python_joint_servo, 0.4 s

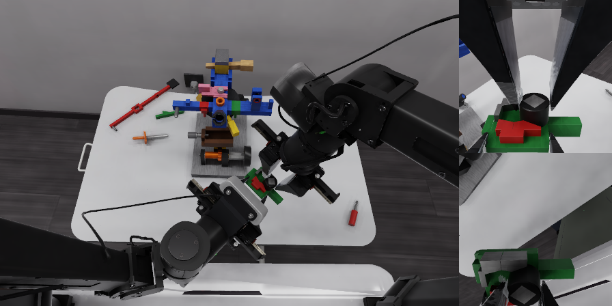R joints 40 86 73 -66 -11 84, 213 -90 216, -1 27 -96, -70 -69 -19, 23. L joints -74 94 26 58 -33 7, 198 -57 200, 73 -65 -19, -68 -71 -19, 44. Camera 0 -1 700, 48 -2 -88, 1 -100 3
right.servo_j([0.691, 1.503, 1.274, -1.159, -0.191, 1.467])
right.gripper.move(0.023)
left.servo_j([-1.299, 1.647, 0.453, 1.005, -0.584, 0.125])
left.gripper.move(0.044)

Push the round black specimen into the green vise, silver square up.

right.servo_j([0.695, 1.535, 1.320, -1.139, -0.199, 1.471])
right.gripper.move(0.000)
left.servo_j([-1.300, 1.639, 0.455, 0.986, -0.551, 0.125])
left.gripper.move(0.000)
